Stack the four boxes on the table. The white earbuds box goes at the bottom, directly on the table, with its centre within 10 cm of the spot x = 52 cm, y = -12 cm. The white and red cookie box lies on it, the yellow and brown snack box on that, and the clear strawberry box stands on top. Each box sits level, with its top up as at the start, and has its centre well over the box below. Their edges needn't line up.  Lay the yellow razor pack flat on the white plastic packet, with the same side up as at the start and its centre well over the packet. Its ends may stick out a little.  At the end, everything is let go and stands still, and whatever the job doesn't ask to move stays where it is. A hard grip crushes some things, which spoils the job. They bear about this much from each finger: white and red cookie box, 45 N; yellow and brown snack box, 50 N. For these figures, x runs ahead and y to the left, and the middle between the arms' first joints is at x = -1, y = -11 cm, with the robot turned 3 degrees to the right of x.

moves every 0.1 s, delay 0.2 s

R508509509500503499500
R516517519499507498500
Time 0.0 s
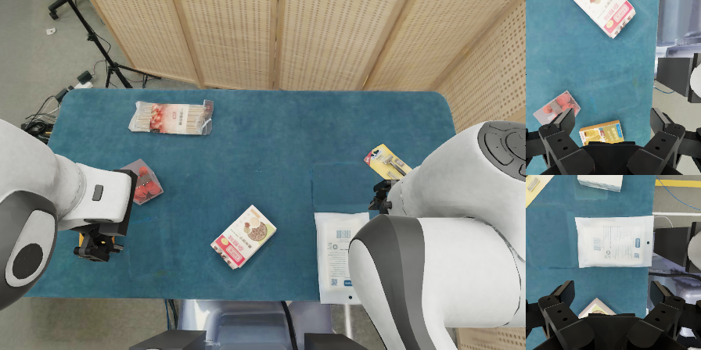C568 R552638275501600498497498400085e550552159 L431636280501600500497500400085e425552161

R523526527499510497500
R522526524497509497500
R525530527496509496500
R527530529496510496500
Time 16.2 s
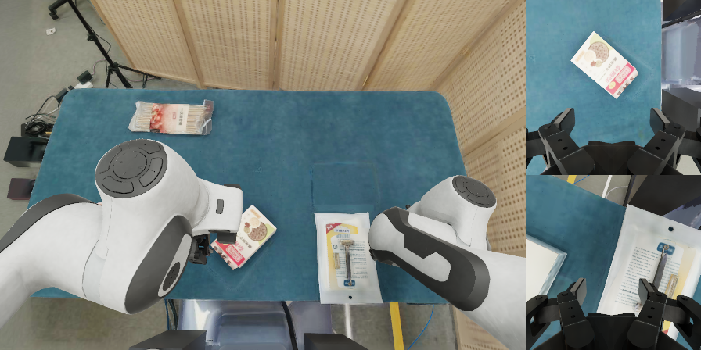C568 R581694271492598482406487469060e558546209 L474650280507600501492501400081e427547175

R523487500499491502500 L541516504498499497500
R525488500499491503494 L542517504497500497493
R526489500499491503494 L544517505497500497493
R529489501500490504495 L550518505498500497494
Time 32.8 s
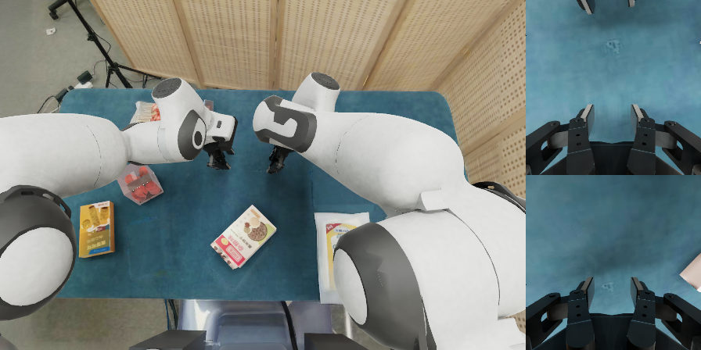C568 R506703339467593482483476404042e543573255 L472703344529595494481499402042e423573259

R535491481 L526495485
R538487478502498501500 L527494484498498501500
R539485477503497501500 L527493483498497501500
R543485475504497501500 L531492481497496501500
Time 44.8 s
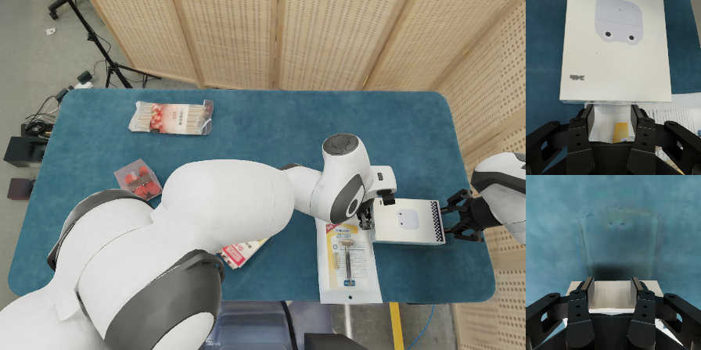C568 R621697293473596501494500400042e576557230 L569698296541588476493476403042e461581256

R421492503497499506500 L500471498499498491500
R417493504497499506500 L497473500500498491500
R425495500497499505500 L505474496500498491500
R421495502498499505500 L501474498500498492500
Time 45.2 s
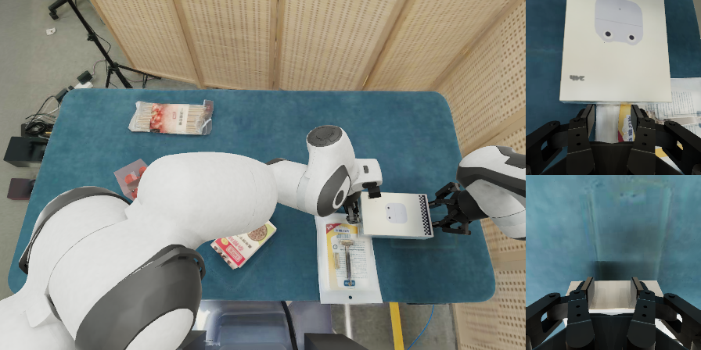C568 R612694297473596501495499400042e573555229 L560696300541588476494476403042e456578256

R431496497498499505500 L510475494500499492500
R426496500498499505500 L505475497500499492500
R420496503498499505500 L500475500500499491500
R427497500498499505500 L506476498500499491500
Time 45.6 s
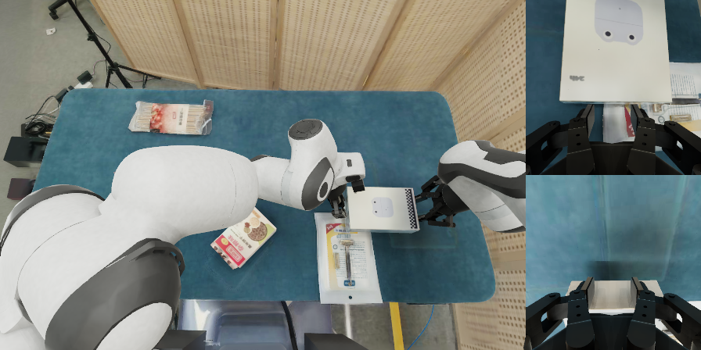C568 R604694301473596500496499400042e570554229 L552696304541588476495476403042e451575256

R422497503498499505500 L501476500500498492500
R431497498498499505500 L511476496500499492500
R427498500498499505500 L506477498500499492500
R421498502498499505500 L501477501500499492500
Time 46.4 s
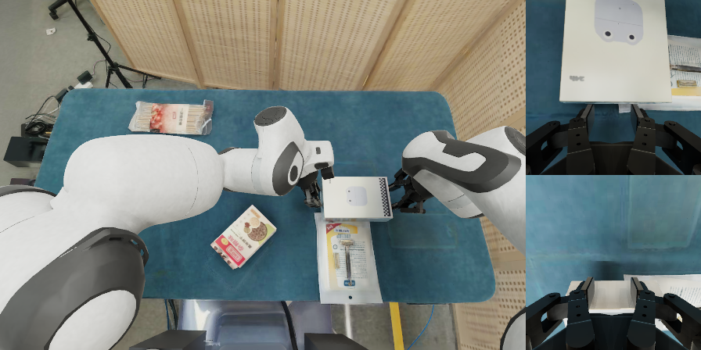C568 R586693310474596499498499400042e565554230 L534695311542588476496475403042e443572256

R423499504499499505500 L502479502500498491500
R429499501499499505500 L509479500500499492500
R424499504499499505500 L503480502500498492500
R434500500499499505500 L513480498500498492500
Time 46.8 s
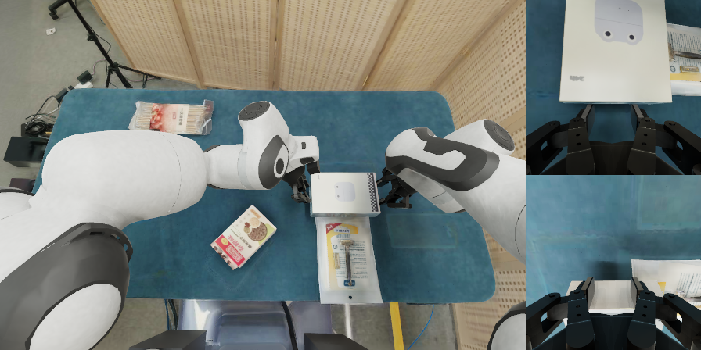C568 R578692313474597499498499400042e563554231 L526695315542587476497475403042e439571256

R429500503499499505500 L508481501500498492500
R423501507499498505500 L503482504500498492500
R429501504498498505500 L509481502500498492500
R424502508498498505500 L504482505500498493500
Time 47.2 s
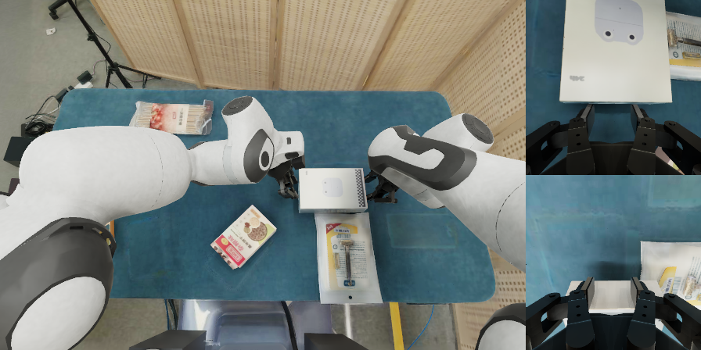C568 R569692317475597500498499400042e561554232 L517695318542587476497475403042e435570256

R434503504498498506500 L514482502501498493500
R429505506498498505500 L509483504501497493500
R424507509498498505500 L504484507501497493500
R430507506498499505500 L510483504501498493500
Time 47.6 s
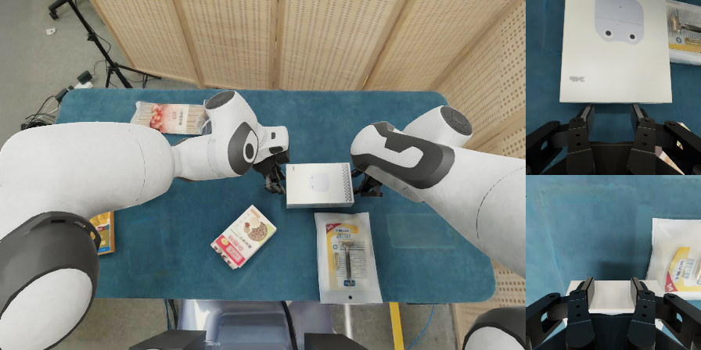C568 R561691320475597500499500400042e558554233 L509695321542587476497474403042e432570256

R425507508498499505500 L505484507500498492500
R435507504498499505500 L515483503500498492500
R430507507498499505500 L510484506500498492500
R425507510498499505500 L505484510501497492500
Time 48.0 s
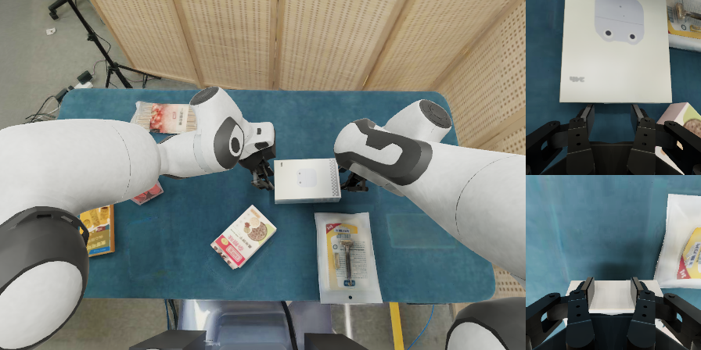C568 R553692324475597500500500400042e557555235 L501696324542587476498474403042e429570256

R418508514498499505500 L499485513501497492500
R426507510498499504500 L508484510501498492500
R438507505498499504500 L519484505500498493500
R437507506498499504500 L519485507500498493500
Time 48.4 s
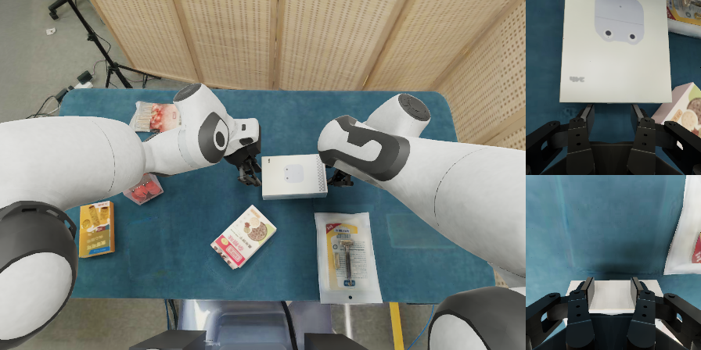C568 R543692328474597499501500400042e555557238 L491697328543587477499475403042e426570256

R432508509499499504500 L514486510500499493500
R422508513499499504500 L504488514500499492500
R427508509499500503500 L510488511500499492500
R437507505499500503500 L520489507500499492500
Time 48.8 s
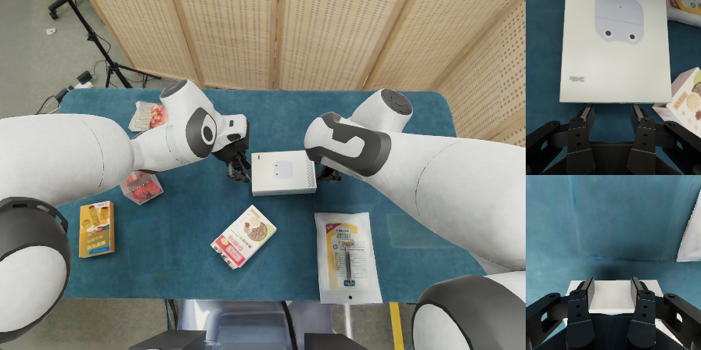C568 R534693332473596499502500400042e552559241 L482697332543587477501475403042e424570257

R437509506499500503500 L520493508500499492500
R432510509499499503500 L516496511500499492500
R426511512499499503500 L510498514500499492500
R427511512499499503500 L511499514500500492500
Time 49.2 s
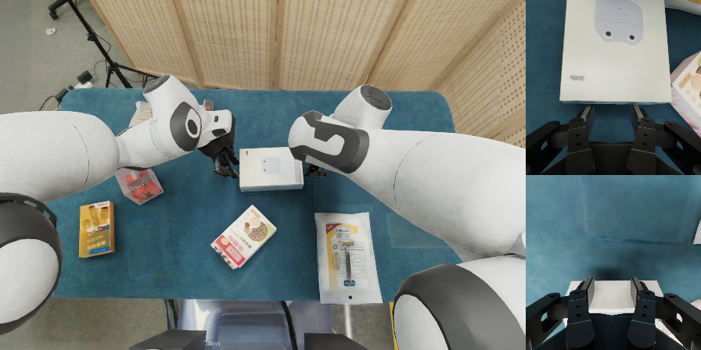C568 R529695335473596499503500400042e550561244 L476697334543587478502475403042e421570257

R430513509499500503500 L515502512500500492500
R437515507499500503500 L522503510500500492500
R442514505499500504500 L527503508500500492500
R446513503499500504500 L530502507500500492500
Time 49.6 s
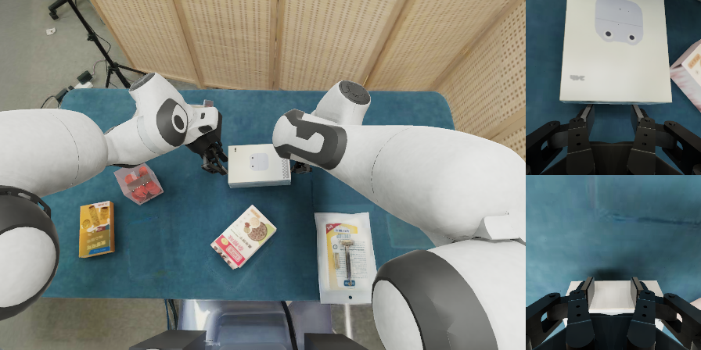C568 R520697339474596499504499400042e548565248 L467699338543587479503475403042e419572258

R447510502500500504500 L532500506500501492500
R448508501500501503500 L533498506500501492500
R448507501500501503500 L533497505500501492500
R448506500500500503500 L533496504500501492500
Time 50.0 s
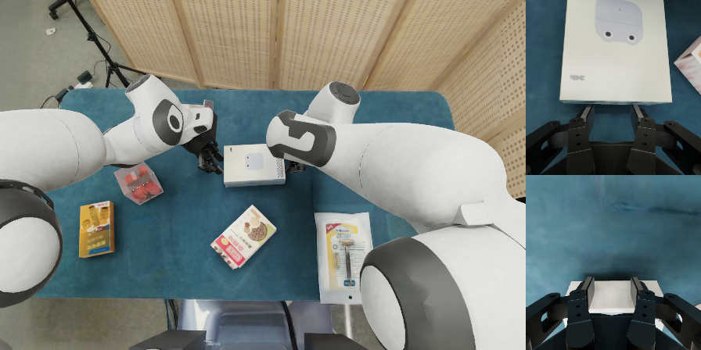C568 R517701341473596498504499400042e547568251 L465702339544587479503475403042e418575260

R448506500500500503500 L533496504500500492500
R450505499500500503500 L535495503500500492500
R452503498500500503500 L537494502500500492500
R454502497500500503500 L539493502500501492500
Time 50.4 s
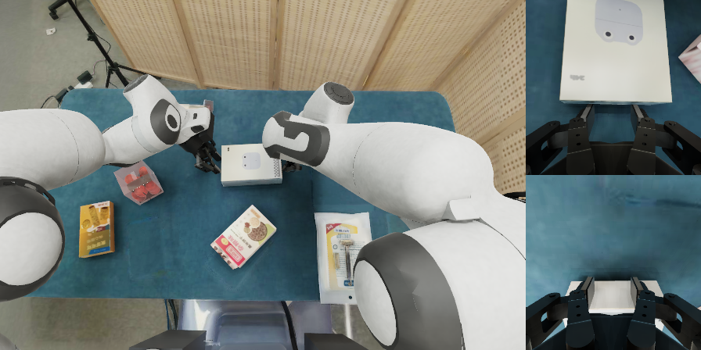C568 R514702342473596498504499400042e546569252 L462704340544587479503475403042e417576261

R455501497500500503500 L540492501500501492500
R455501497500501504500 L541491501500501492500
R456500496500500504500 L541491501500501492500
R456500496500500504500 L541491500500501492500
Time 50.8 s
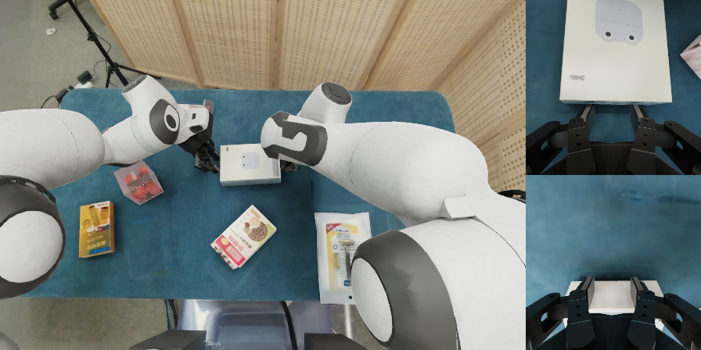C568 R514703342473596498504499400042e546570253 L462704341544587478503475403042e417576261

R456500496500500504500 L541491500500501492500
R456500496500500504500 L541491500500501492500
R455503495500500504500 L541493499500501492500
R455506495500500504500 L541496499500501492500
R455508494500500504500 L540498499500501492500
R455510494500500504500 L540499499500501492500
R455510495500500504500 L540499499501501492500
R455510496501500504500 L540500500501501492500
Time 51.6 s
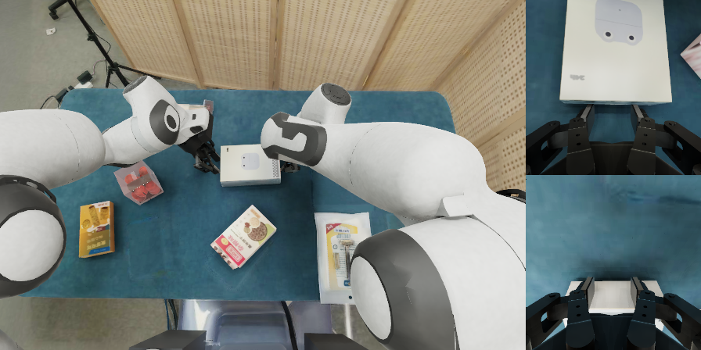C568 R514704342474596497504498400042e546570253 L462705340544587478503474404042e417577262

R460510498501500504500 L535500501501501492500
R465510499501500504500 L530501502501501492500
R479507501502501502500 L517499502502501495500
R493507502502502500500 L504499503503500498500
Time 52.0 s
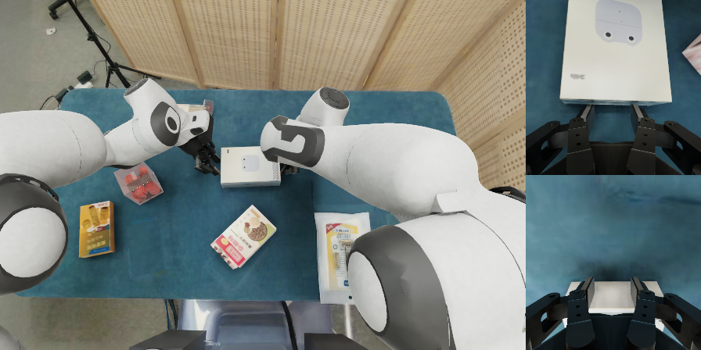C568 R514706341474596497504498400042e546571254 L462707340544587477503473404042e416578262

R506503503 L491494502503500498500
R519498503 L477490502503500498500
R517476496500506499500 L479473499503504497500
R513453489499510498500 L484458495504508496500
R501443467496515497500 L495446485505514495500
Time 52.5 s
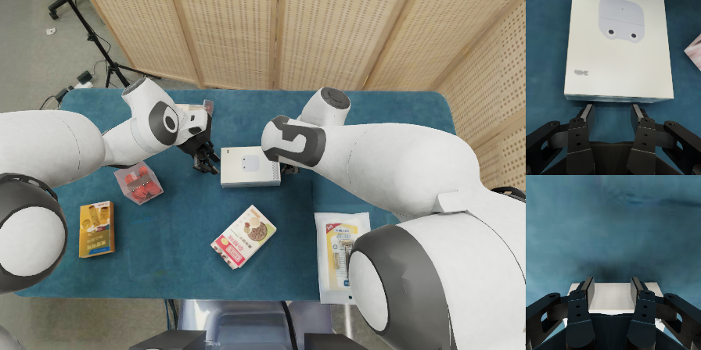C568 R516706342474596498502498400042e546570253 L459706341544587478503474403042e416577262

R491440445494518497500 L505441477506517494500
R487455432494518496500 L511452468506518494500
R487473427494517496500 L513466461505518494500
R490486430494516496500 L512479456505517494500
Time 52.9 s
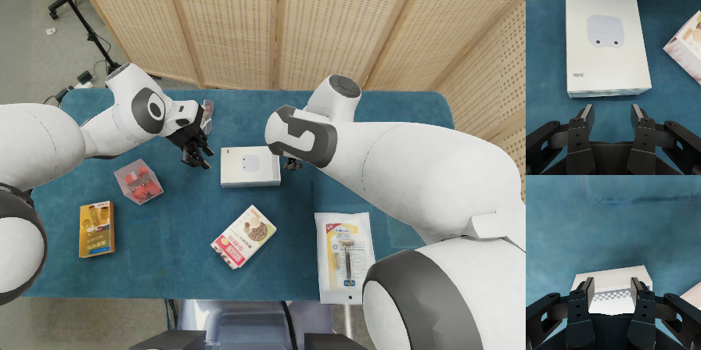C568 R515691336474597497486493401042e546562244 L458692340545586476489478403042e415572257

R496495447496512497500 L509489463504513495500
R497500452497512497500 L509495463504513495500
R496502454497514498500 L509497463504514494500
R494503450497516498500 L511499460505515494500
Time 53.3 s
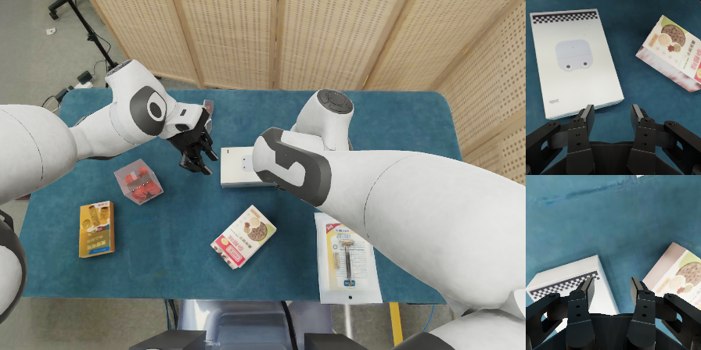C568 R510688319477597492474486404042e544555233 L461688331543586471474481405042e416566252

R494501457499513498500 L509498466504512495500
R492501455499513499500 L509499466505512495500
R491500453499514499500 L509501466506513494500
R489502449498516499500 L510503463506514494500
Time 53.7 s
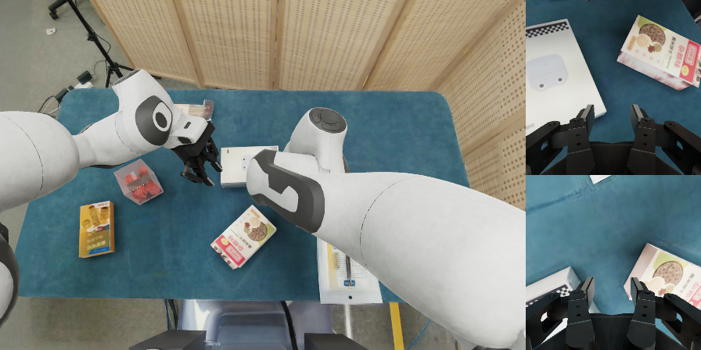C568 R508690308479597490462482409042e543552228 L464689323542584467461484410042e417564250

R491501457499513500500 L508503468505511495500
R491502455499514500500 L508504468506511495500
R491502454499515500500 L509504467506512495500
R491503452499516499500 L509505465506513494500
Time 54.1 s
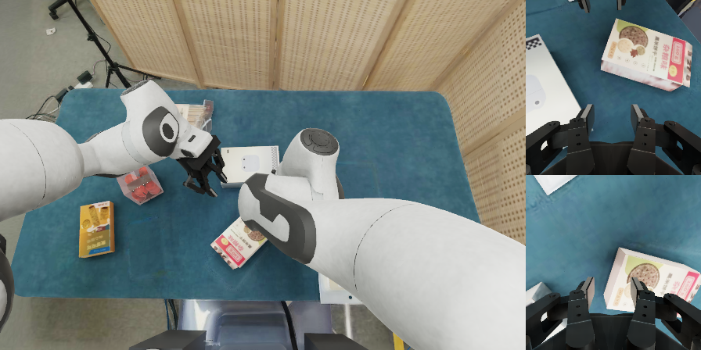C568 R505691297480597487452479415042e542550223 L467691315540584464448488415042e418563248

R492502458499513499500 L507504469506511495500
R493503461500512499500 L506504472505510496500
R495503467500511500500 L504504476505508496500
R496504471501510500500 L503504478505507496500
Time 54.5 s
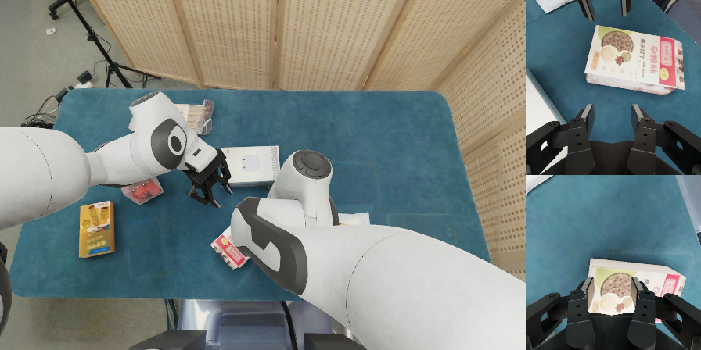C568 R502693285481597486442477422042e541549219 L470694308539584461438492422042e418562247

R498504474501509500500 L502504480505506497500
R498503478501508500500 L501504482504505497500
R499502481501507501500 L501502484504505497500
R499501483502507501500 L500501486504504497500
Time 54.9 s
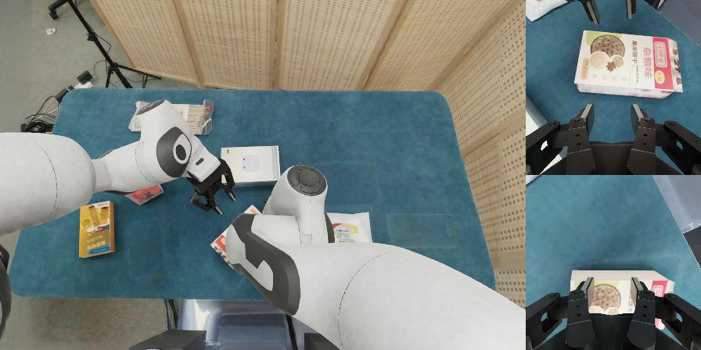C568 R500695279480597484436475427042e541548217 L472696304538583460433495426042e419562247

R500501484502506501500 L500501487504504498500
R500500484502506500500 L500501487503503498500
R500500484502506500500 L500502486503504498500
R500499487503506500500 L499501488503503498500
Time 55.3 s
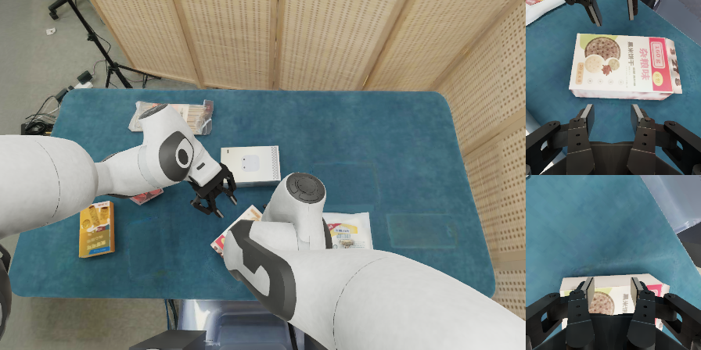C568 R499697276480597484434474430042e540548216 L472697302538583459430497428042e419561247

R501498489503505500500 L499501489503502498500
R502497491503504500500 L498500491503502499500
R503497492503503501500 L498499492503501499500
R503497493503503501500 L498499492503501499500
